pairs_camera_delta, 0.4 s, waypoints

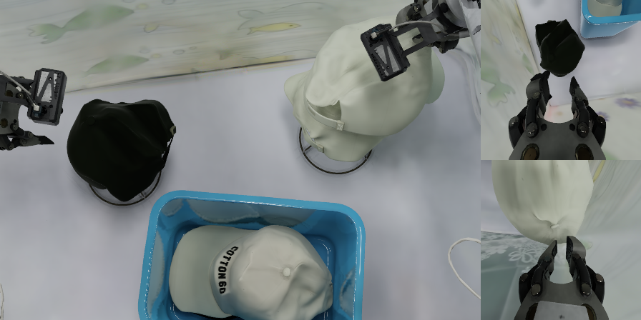R 250 -186 1013, -17 8 98, -44 -90 0, 17. L -280 -50 1026, 53 19 83, -12 98 -15, 36. Camera 1269, 0 -26 -96

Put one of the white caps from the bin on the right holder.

R: position x=-24 y=+24 z=+74 rotation rx=-5.2 ry=-2.2 rz=-2.6 grip=-17 | L: position x=+0 y=+0 z=+0 rotation rx=-0.1 ry=+0.0 rz=-0.1 grip=+1
